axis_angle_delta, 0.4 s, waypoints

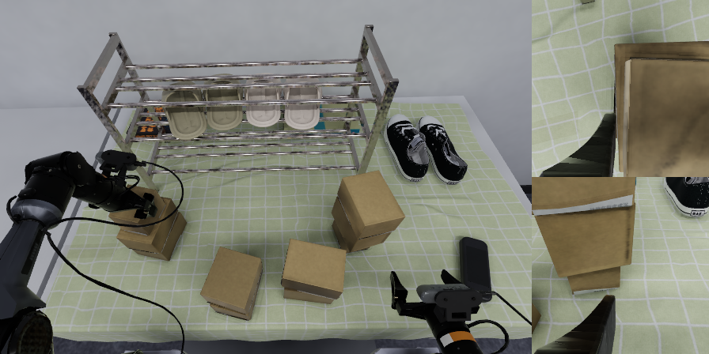R 172 -300 124, 91 1 -42, 2 -100 2, 100. L 318 330 181, 24 -7 -97, -24 -97 1, 88. Camera -5 7 749, 58 3 -82, 0 -100 -3

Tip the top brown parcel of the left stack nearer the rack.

left position: 0.0 0.1 -0.3; rotation: 0.91 -0.35 0.20 0.6; gripper: 8.7
